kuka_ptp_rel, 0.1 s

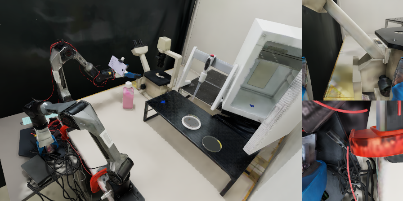R joints 113 125 -97 -6 60 167, -168 134 35, 2 14 -99, 100 -8 1, 44. L joints 3 92 -32 3 -52 141, 511 297 242, 99 2 -10, 2 -100 -9, 139. Camera -225 -589 855, 59 54 -60, 73 -67 12

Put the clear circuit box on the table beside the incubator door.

R: PTP_REL {A1 -0.05, A2 0.00, A3 -0.01, A4 0.01, A5 0.00, A6 -0.10}
R: GRIP(40.7)
